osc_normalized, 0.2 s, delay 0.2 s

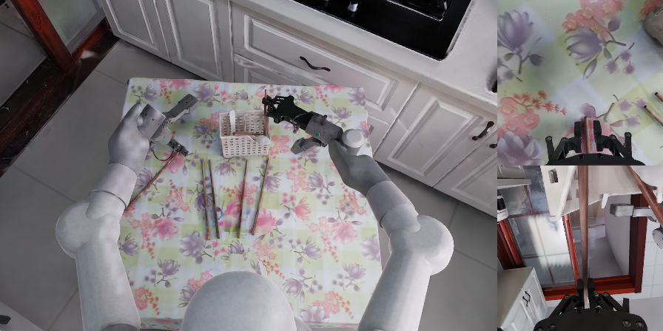R 670 -41 240, 51 86 1, -86 50 10, 5. L 618 236 36, 21 -15 -97, -59 -81 0, 16. Camera 39 1 1243, 40 0 -92, 2 -100 1

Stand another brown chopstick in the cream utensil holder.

[0.000, 0.000, 0.000, 0.000, 0.000, 0.000, 1.00, -0.001, -0.004, -0.030, 0.000, 0.000, 0.000, 0.55]
